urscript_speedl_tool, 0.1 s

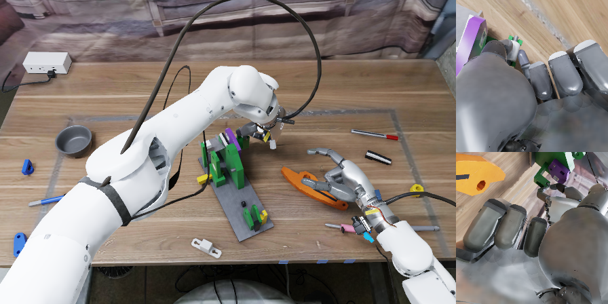R 195 739 455, -95 20 24, -28 -20 -94, 85, tips -55 -113 235, -55 -217 235, -14 -141 137, 7 -140 130, 21 -146 122. L 44 777 604, -60 56 57, 80 49 36, 12, tips -55 159 216, -56 181 217, -25 149 131, -6 151 126, 10 156 118. Camera 877, 0 82 57, 100 0 0

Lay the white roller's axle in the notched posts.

speedl(in_tool([0.000, 0.000, 0.000, 0.00, 0.00, 0.00]), a=5) # right
rq_move(19) # right
set_thumb([0.000, 0.000, 0.000]) # right
set_index([0.000, 0.000, 0.000]) # right
set_middle([0.000, 0.000, 0.000]) # right
set_ring([0.000, 0.000, 0.000]) # right
set_little([0.000, 0.000, 0.000]) # right
speedl(in_tool([-0.009, 0.009, 0.010, 0.00, 0.00, 0.00]), a=5) # left
rq_move(255) # left
set_thumb([0.000, 0.000, 0.000]) # left
set_index([0.000, 0.000, 0.000]) # left
set_middle([0.000, 0.000, 0.000]) # left
set_ring([0.000, 0.000, 0.000]) # left
set_little([0.000, 0.000, 0.000]) # left
